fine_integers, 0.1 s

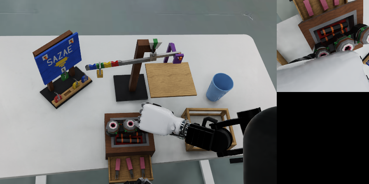R 352 46 69, 11 16 -98, 31 93 19, 34, tips -45 119 185, -47 174 203, -49 123 148, -68 130 137, -88 137 128. L 179 95 26, 75 2 -67, 3 -100 0, 32, tips 36 110 189, 39 178 201, 43 125 148, 65 130 140, 85 134 133. Camera 21 201 850, 50 -15 -86, -7 -99 13
35166,4573,6915,4950,30023,2756,3389,-4478,11925,18502,-4659,17361,20275,-4918,12336,14844,-6816,12978,13747,-8754,13676,12805,17906,9523,2582,-28555,-373,-12775,3156,3616,11047,18919,3882,17825,20053,4334,12509,14780,6453,13002,14028,8546,13416,13295

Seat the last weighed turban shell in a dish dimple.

34987,4546,7317,4931,30048,2736,1,-4478,11926,18502,-4659,17357,20275,-4918,12336,14844,-6816,12977,13747,-8754,13676,12805,17921,9530,2603,-28552,-380,-12763,3546,3620,11114,18916,3882,17823,20053,4330,12509,14772,6452,13002,14028,8546,13416,13294
